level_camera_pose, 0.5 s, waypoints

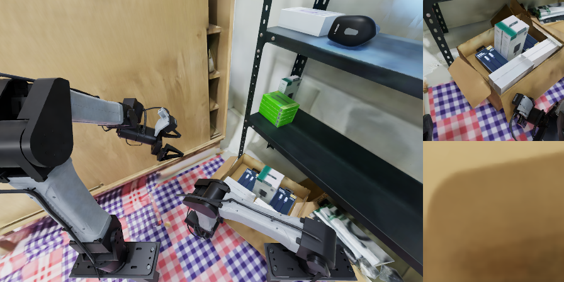R 31 853 400, 36 37 86, 93 -16 -33, 0. L -123 443 432, 82 55 18, 22 -2 -97, 98. Camera 931, -1 70 71, 100 1 0
R508713350536537586593484467000 L469611358582555518522498403098

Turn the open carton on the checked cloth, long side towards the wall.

R516711358549531581587490451000 L469611358582555518522498402098
